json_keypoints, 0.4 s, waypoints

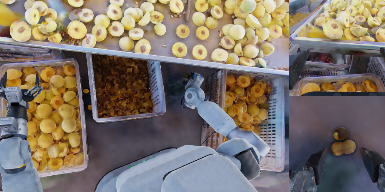R 352 -454 46, 37 -36 -86, -69 -72 1, 52. L 540 320 534, 92 -29 -28, -30 -95 0, 101. Camera 210 131 1455, 10 -20 -97, -36 -92 16
{"right": {"points": [307.3, -410.6, 148.3, 376.6, -427.8, 45.4, 326.7, -479.8, 45.7]}, "left": {"points": [430.3, 354.7, 567.5, 522.0, 262.3, 533.6, 558.5, 378.1, 534.0]}}

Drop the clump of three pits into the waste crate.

{"right": {"points": [335.0, -398.2, 125.5, 390.4, -446.9, 24.3, 322.6, -471.7, 24.8]}}
